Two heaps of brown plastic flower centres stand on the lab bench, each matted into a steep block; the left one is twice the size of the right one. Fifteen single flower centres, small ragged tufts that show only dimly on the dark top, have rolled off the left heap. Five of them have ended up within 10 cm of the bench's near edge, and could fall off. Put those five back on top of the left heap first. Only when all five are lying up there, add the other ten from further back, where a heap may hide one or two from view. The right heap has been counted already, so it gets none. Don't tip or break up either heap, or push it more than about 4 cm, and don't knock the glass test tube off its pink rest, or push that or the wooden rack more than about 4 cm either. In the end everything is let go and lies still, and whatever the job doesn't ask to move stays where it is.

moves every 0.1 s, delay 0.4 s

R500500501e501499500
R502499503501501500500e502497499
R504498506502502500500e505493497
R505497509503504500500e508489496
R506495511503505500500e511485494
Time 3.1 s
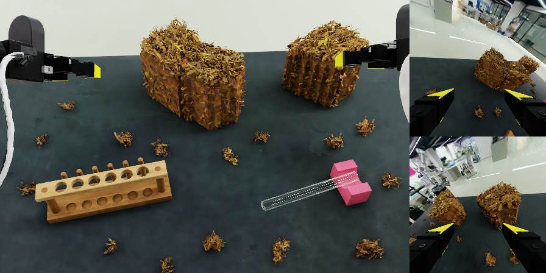C549 R571626406448562559586537536085e563552311 L438629405549566557587465466085e355544278

R506493513504505501500e514482492
R508490515505506501500e518480491
R509491515504508501500e520477488
R508490515504508501500e523475486
R507489514503508501500e526474484
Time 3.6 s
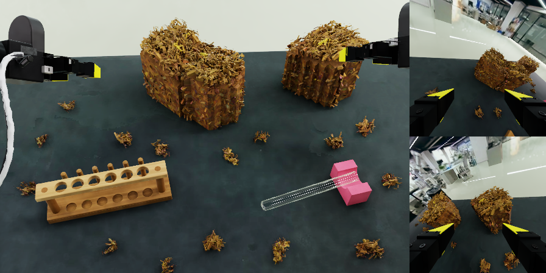C549 R575626412454560566589533531085e568548309 L438629405549566557587465466085e355544278

R508489513502509502500e529473482
R507487511501509502500e532473480
R505489508500509502500e534474478
R503488505499508502500e536474476
R499490500497507503500e539476474
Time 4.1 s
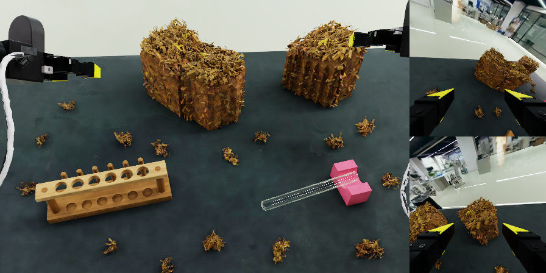C549 R583624421468557576594529518085e579537303 L438629405549566557587465466085e355544278

R498489497497506502500e541478472
R495490492495505502500e543480470
R487492486493504503500e544482469
R488489483493503502500e545485468
R479490476492500504500e546489467
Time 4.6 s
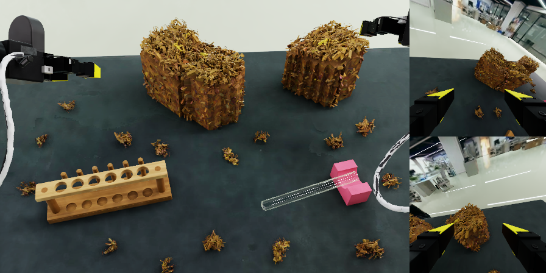C549 R590623424483561577596526501085e595527292 L438629405549566557587465466085e355544278

R476489472491498503500e547492467
R475489467490497503500e547496466
R472485463491494502500e547499466
R472484459491493502500e546502467
R473483455491492502500e545506467
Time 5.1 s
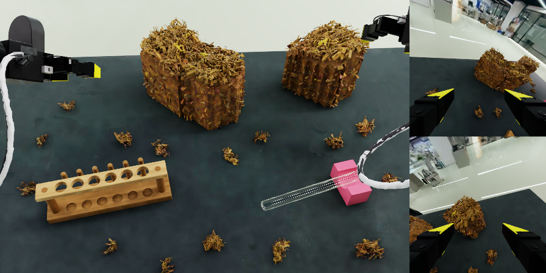C549 R587624414488574566596524490085e616521278 L438629405549566557587465466085e355544278

R473482453492491501500e544509468
R474482452493490501500e542512470
R477482450493489500500e540514472
R481483450493488500500e537516473
R483481452494488500500e534517475
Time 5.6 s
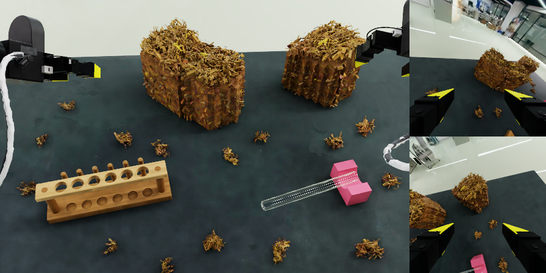C549 R578622393484586549598521495085e636522263 L438629405549566557587465466085e355544278

R487482453495489499500e532518477
R489484456496489499500e529518479
R492486459497489499500e526518481
R496489463497491499500e523517483
R498491468498492499500e520515486
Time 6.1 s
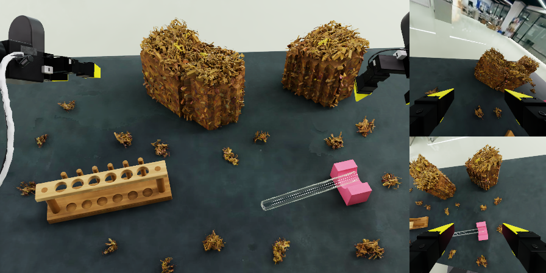C549 R572617368480593531598517511085e652528251 L438629405549566557587465466085e355544278

R500492473499493499500e517514489
R499494478499494499500e514512492
R498495484499496500500e509509495
R498496491e505505497
R499498496e502502498
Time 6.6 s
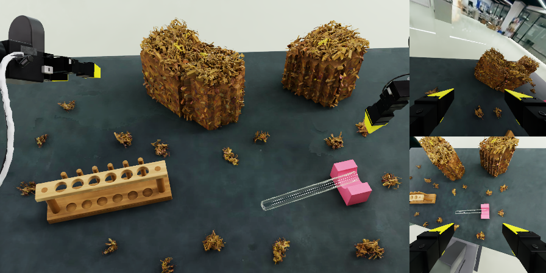C549 R571613350479595522596515525085e662535244 L438629405549566557587465466085e355544278

R499499498
hold
hold
hold
R500509497500494496472
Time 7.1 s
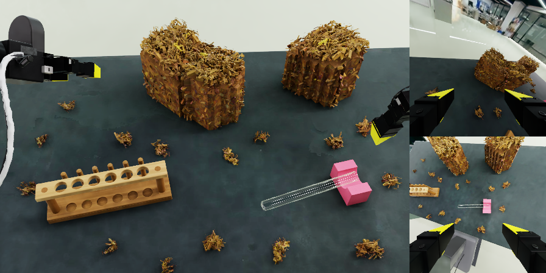C549 R570612346479595521595515528085e665538241 L438629405549566557587465466085e355544278

R500517494500489494472
R500534488498481489484
R500547485497474485500
R500555482496470483500
R500558480494469483500
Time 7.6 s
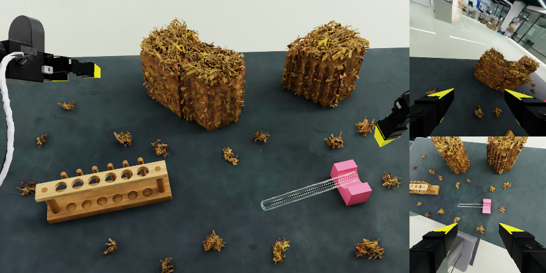C549 R570614345481596520593511536059e663536243 L438629405549566557587465466085e355544278

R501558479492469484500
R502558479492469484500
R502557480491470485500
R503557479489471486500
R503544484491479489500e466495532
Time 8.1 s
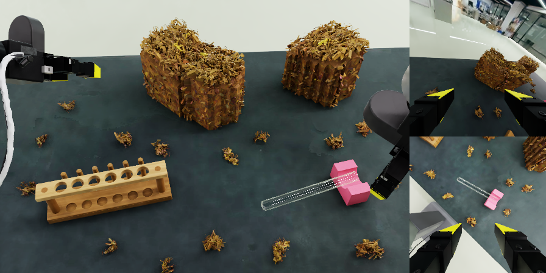C549 R570637338498600508559495580057e650527252 L438629405549566557587465466085e355544278

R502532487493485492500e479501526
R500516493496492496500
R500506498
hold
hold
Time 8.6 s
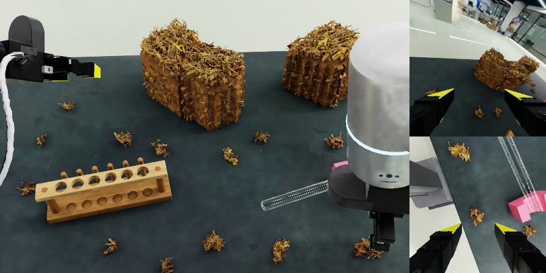C549 R570659330516599497518500598057e633521264 L438629405549566557587465466085e355544278

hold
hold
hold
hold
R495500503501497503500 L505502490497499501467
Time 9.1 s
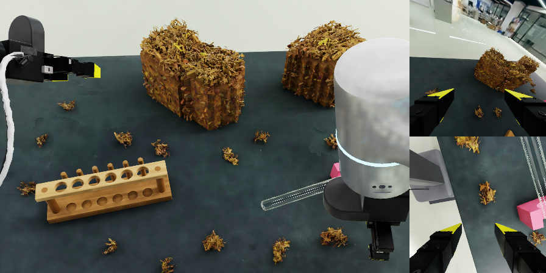C549 R570661330517598496516501599057e632521267 L438629405549566557587465466085e355544278

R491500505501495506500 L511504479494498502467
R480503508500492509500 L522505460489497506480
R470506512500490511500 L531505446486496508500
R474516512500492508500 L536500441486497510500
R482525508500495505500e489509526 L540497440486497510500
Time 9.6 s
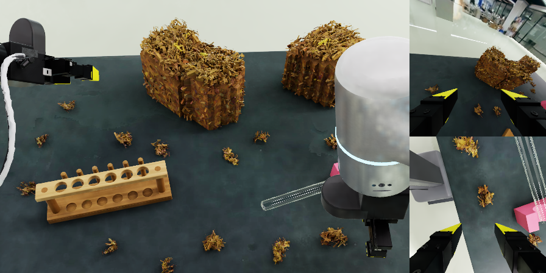C549 R568660332514599498512500599057e631522268 L439631401547569554588463470056e357541276

R493527502499497502500e493510523 L541497440487496510500
R499524498 L542499440488496510500
R501517499 L543506440488497510500
R502513499 L543512439487497510500
R502507499499500500460 L542520439487496510500
